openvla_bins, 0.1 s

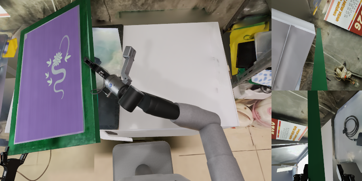R -183 -114 705, -67 -53 51, 43 29 86, 52. L -542 266 774, 10 -96 25, -39 -27 -88, 70. Camera 854, 0 -32 -95

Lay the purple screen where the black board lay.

128 128 128 128 128 128 36 127 128 129 128 128 128 255
